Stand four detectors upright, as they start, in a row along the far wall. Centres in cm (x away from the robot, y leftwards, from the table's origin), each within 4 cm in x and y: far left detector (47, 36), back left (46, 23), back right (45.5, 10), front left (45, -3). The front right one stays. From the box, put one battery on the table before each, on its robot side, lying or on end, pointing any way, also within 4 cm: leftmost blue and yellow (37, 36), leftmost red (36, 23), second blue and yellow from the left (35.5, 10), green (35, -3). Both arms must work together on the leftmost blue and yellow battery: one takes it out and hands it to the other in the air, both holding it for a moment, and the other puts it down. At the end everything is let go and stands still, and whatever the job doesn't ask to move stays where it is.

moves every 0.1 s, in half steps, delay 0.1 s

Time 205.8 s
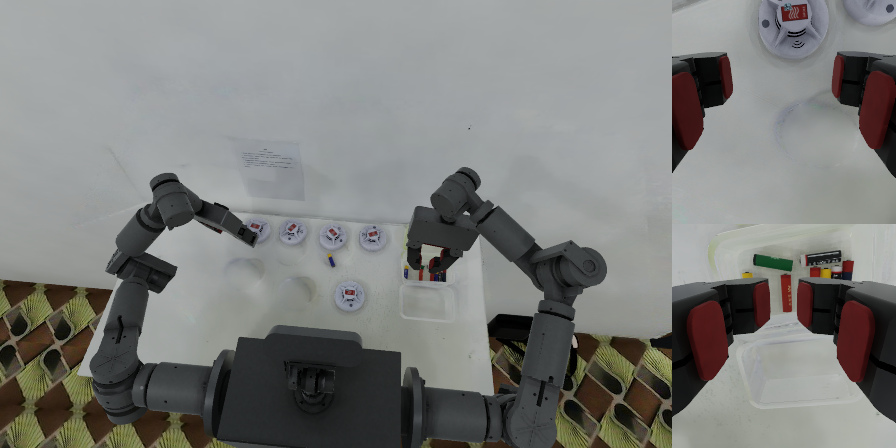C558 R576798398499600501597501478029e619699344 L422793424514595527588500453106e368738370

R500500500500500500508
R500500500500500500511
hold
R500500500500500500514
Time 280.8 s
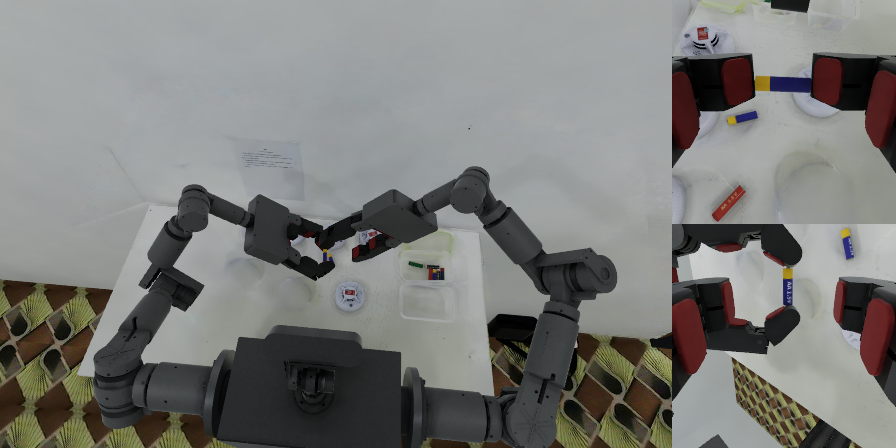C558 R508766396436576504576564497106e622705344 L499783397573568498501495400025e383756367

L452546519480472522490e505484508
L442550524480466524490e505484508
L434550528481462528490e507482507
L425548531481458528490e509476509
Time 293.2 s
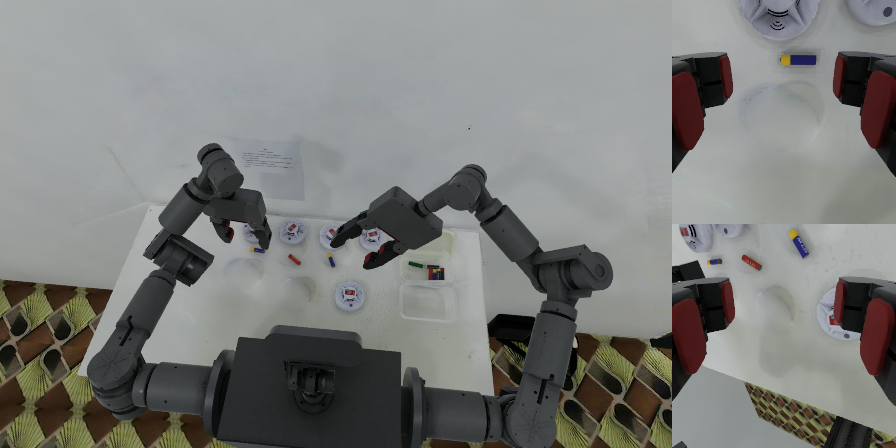C558 R519776398446584503579551466106e620703345 L432795420501600507597501477106e395728375

R577552507474548476500e484488502
R583548508475552474500e482486502
R589544510477554472500e480484502
R591538507479554474500e480484502
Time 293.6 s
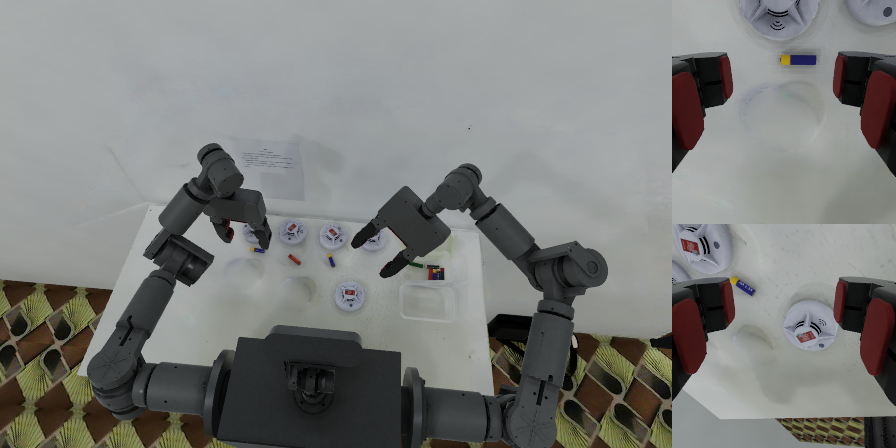C558 R535787400463593502567528431106e617700345 L432795420501600507597501477106e395728375

R595532505481556474500e484486500
R593524505485556473500e484486500
R589518506490554475500e484486500
R583512504492550479500e488488499
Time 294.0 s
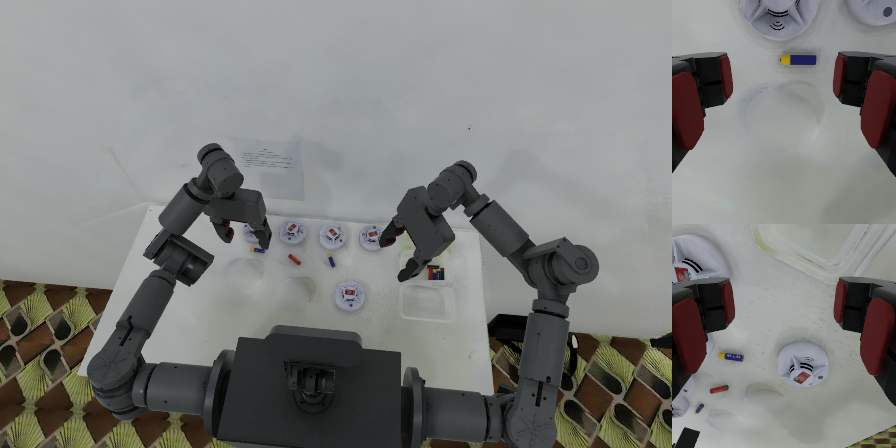C558 R554794401482598501536508407106e614697345 L432795420501600507597501477106e395728375

R577506503494544480500e488490499
R566502502496538482500e486490499
R553500503499532486500e488492499
R538500502499524490500e490494501
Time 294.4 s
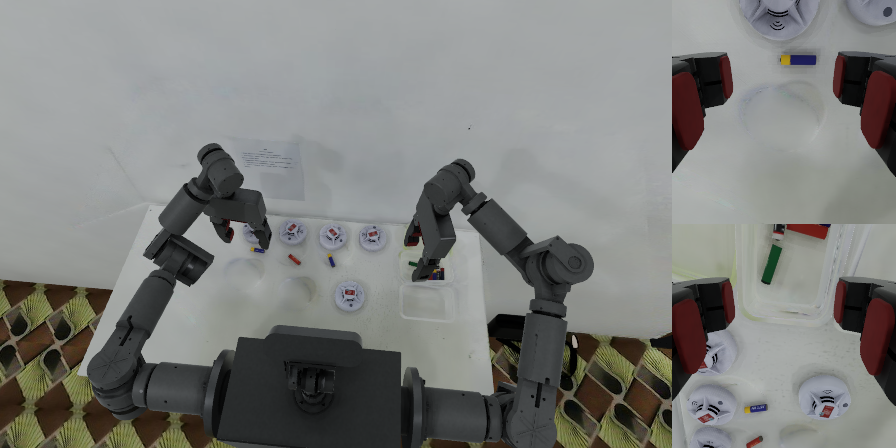C558 R569795401496600501507501400106e612695344 L432795420501600507597501477106e395728375

R522500500499514494500e492496501
R508498499e494498501
hold
hold
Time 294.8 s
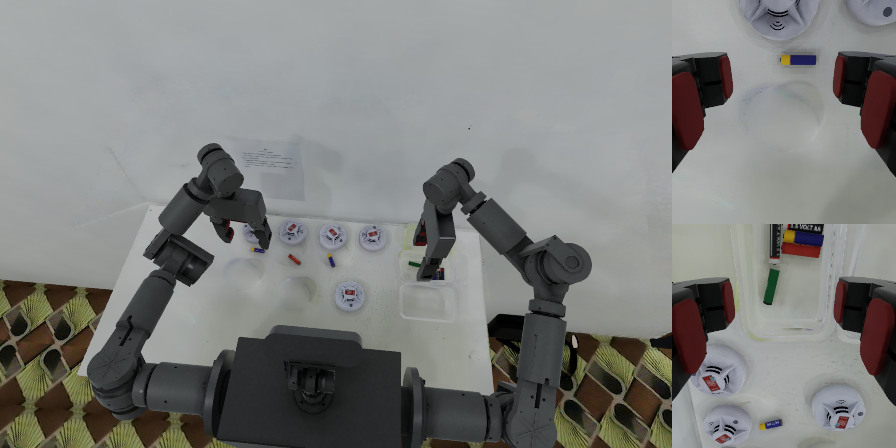C558 R573795402499600501498501400106e611694344 L432795420501600507597501477106e395728375

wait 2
R503502512504504500500
R504502524508508497500
R505500528510508497500
R507500529510508499500
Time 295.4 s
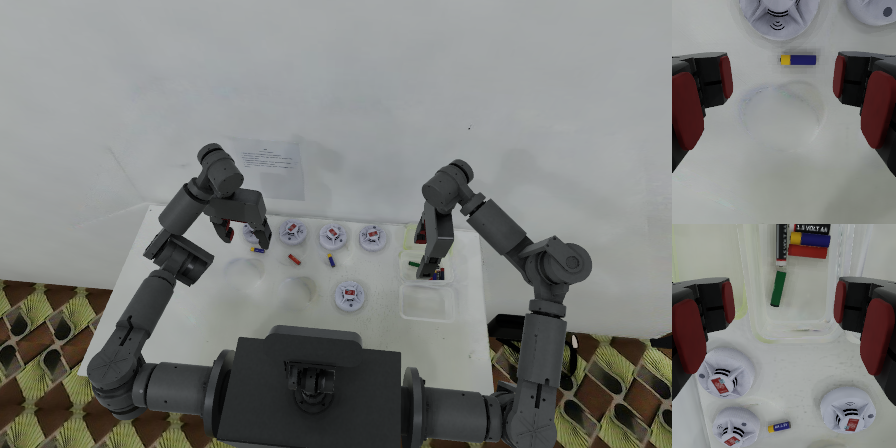C558 R574795404501600504494504400106e612694344 L432795420501600507597501477106e395728375

R504500526510508499500
R506500526510510499500
R505500528510510499500
R507502529510510499500
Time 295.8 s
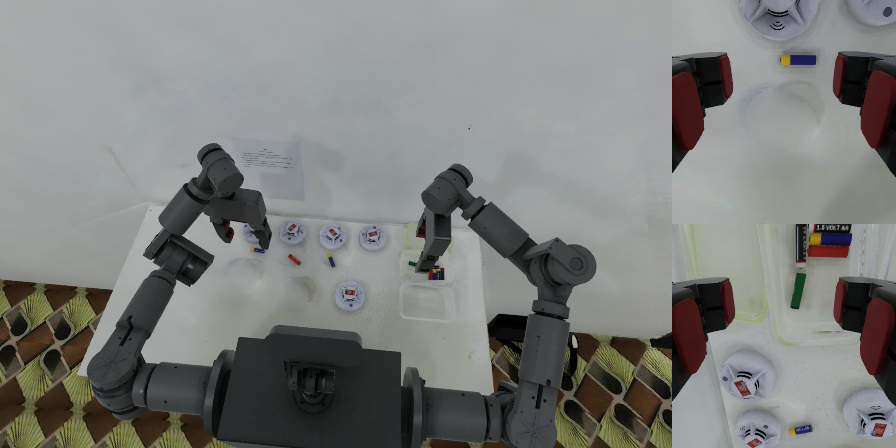C558 R575795410502599511488511401106e613694343 L432795420501600507597501477106e395728375

R507502527510508497500
R507500527510508497500
R504500524508508499500
R504508522508508499500
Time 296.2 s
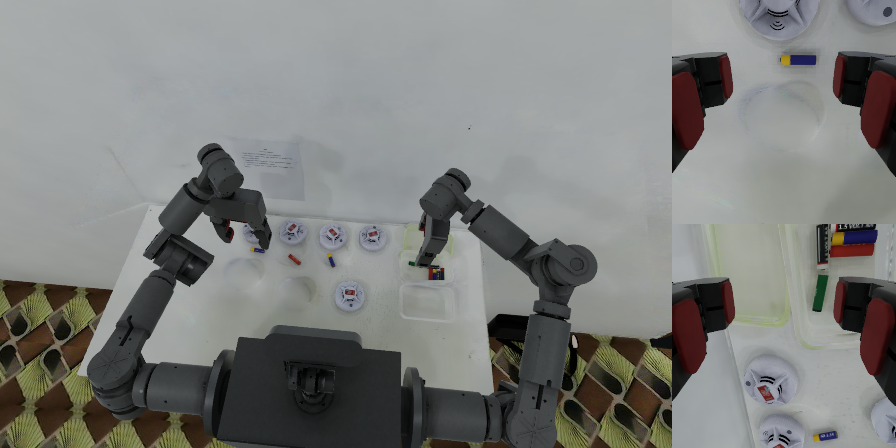C558 R576795415504598518482518403106e614693343 L432795420501600507597501477106e395728375

R504514522508508499500
R504516524508508499500
R504516524508508499500
R504512518506506499500
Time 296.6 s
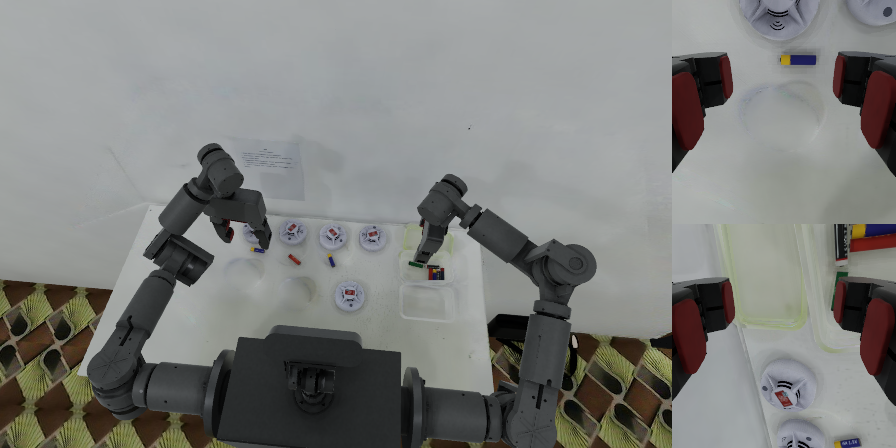C558 R577798420506597523476524406106e615694343 L432795420501600507597501477106e395728375

R503518510
R500526504
R500530500
R500526500
